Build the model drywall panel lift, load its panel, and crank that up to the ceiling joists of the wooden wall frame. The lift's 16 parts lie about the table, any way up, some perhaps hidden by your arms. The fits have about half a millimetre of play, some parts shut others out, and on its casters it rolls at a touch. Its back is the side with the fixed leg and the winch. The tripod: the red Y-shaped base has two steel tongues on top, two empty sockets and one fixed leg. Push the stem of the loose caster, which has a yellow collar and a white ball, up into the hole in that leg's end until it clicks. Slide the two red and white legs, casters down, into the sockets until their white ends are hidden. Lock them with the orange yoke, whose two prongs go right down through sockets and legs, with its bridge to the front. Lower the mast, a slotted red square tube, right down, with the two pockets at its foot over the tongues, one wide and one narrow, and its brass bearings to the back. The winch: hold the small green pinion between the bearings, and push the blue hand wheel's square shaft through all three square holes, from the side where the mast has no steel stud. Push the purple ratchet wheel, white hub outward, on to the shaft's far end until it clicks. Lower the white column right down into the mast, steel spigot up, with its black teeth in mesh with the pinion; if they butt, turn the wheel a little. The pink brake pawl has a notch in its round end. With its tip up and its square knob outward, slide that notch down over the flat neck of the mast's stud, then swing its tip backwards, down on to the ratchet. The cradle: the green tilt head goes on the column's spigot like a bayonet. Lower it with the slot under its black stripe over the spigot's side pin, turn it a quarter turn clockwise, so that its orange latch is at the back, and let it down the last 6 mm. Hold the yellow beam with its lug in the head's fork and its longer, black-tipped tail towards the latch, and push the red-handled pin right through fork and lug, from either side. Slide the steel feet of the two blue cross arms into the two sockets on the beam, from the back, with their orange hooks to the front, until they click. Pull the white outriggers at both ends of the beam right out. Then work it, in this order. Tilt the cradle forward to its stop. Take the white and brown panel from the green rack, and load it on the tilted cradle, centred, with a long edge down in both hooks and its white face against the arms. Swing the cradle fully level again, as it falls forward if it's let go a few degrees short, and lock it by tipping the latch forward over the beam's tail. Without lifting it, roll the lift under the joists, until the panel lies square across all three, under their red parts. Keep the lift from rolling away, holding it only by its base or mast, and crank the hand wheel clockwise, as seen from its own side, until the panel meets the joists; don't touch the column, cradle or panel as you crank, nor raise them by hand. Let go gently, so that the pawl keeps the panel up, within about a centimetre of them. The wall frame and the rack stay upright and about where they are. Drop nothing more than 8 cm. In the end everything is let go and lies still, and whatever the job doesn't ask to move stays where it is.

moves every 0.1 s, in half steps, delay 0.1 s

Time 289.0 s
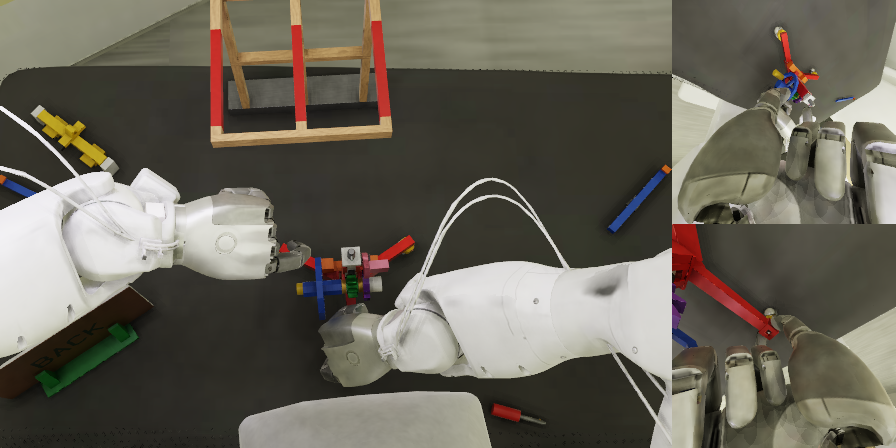C571 R504742286499597526600500505018e570627275 L478694312530588537594466504033e400615251

R496502494500508500490e514510501
R498502494500508500490
R498500494
R498500494500506500490
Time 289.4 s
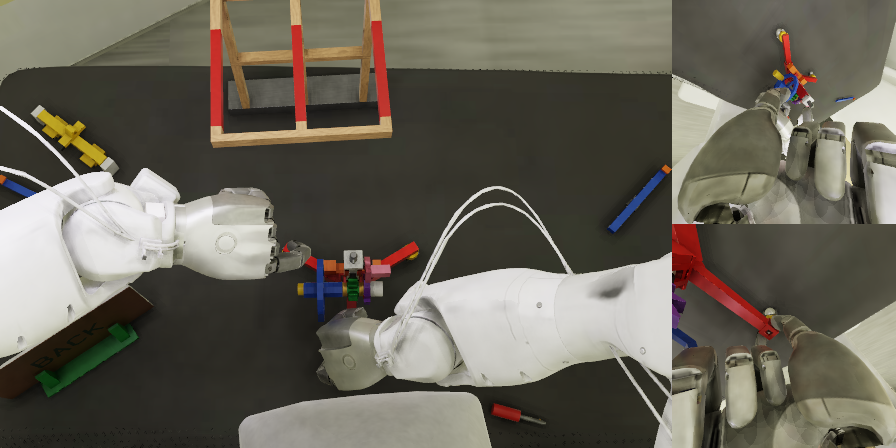C571 R503742285500597526600500499018e571628275 L478694312530588537594466504033e400615251

R496500494500508500490
R496500494498506500490
R498500494498506500490
R498502496
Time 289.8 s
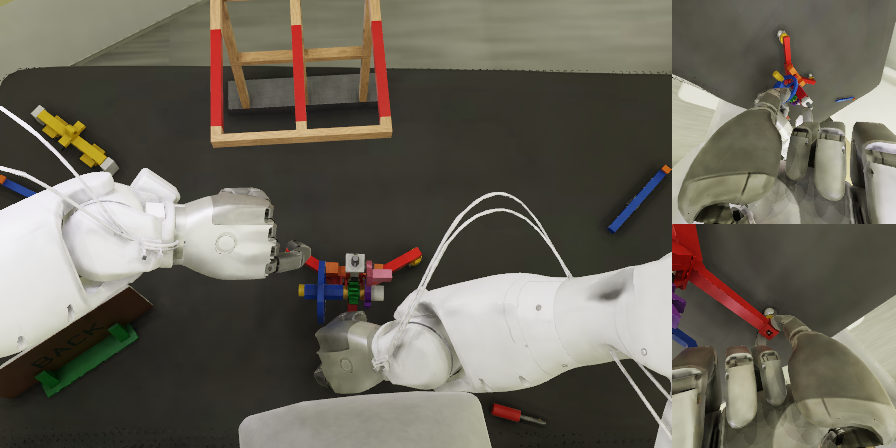C571 R502742284502597525600500495018e571628275 L478694312530588537594466504033e400615251

hold
hold
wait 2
R500500500500500500517
R500500500500500500517
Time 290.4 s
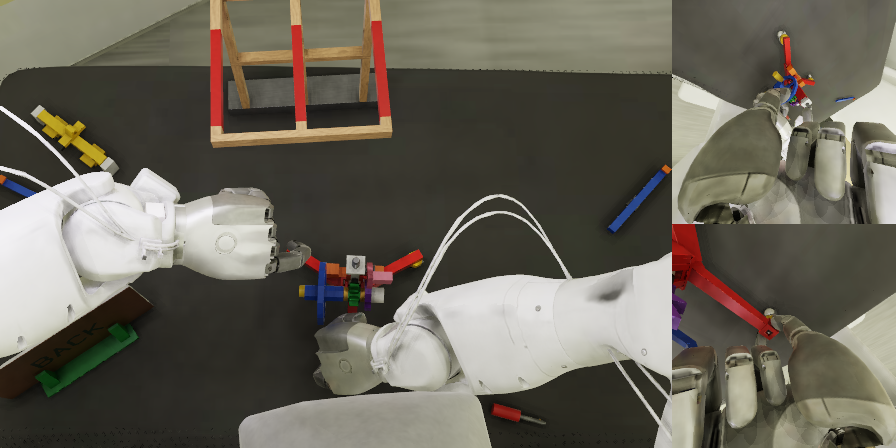C571 R502742284502597525600500494018e572629275 L478694312530588537594466504033e400615251

R500500500500500500512
hold
hold
hold
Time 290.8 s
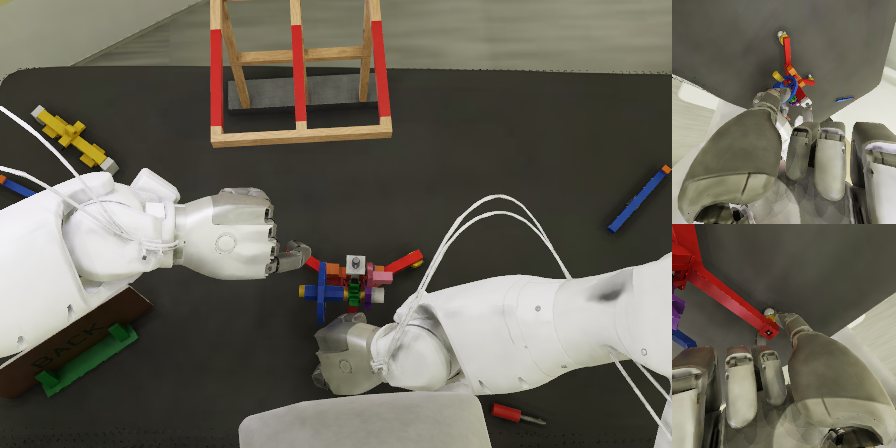C571 R502742284502597525600500494029e572628275 L478694312530588537594466504033e400615250

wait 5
R500478494 L494500502
R501454488 L486502501498498502500
R503456490 L464506506493490510500
R505464490502500502500 L443508511491484513500
R506476492 L423514517491478517500
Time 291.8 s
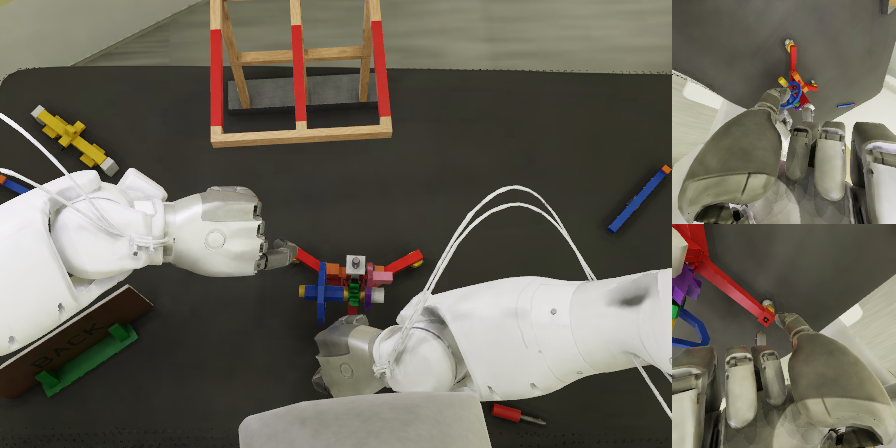C571 R502735282502597525600500494029e574623273 L474695313525590535595470508033e399615249

R506486496502502504500 L406522522489472523500e503478486
R508490496 L404534524491470523500e508480494
R510492497502500504500 L408542526497470522500
R510494497500500506500 L412546527501470520500
